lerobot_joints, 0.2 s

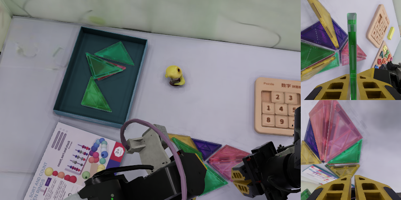R joints -4 78 44 -61 -31 51, 191 -158 78, -2 51 -86, -83 -48 -27, 4. L joints -62 75 42 -13 -12 -97, 195 -68 120, 50 -50 -71, 44 -56 71, 5. Camera 56 -2 817, 35 4 -94, 11 -99 0
{"right_j1.pos": -4.2, "right_j2.pos": 77.7, "right_j3.pos": 44.4, "right_j4.pos": -60.8, "right_j5.pos": -30.8, "right_j6.pos": 50.8, "right_grip.pos": 4, "left_j1.pos": -61.9, "left_j2.pos": 75.5, "left_j3.pos": 42.0, "left_j4.pos": -12.7, "left_j5.pos": -11.8, "left_j6.pos": -97.3, "left_grip.pos": 5}

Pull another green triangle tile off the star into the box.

{"right_j1.pos": -0.4, "right_j2.pos": 65.6, "right_j3.pos": 34.2, "right_j4.pos": -49.5, "right_j5.pos": -30.8, "right_j6.pos": 36.2, "right_grip.pos": 4, "left_j1.pos": -48.3, "left_j2.pos": 73.9, "left_j3.pos": 43.8, "left_j4.pos": -17.1, "left_j5.pos": -4.7, "left_j6.pos": -90.8, "left_grip.pos": 0}
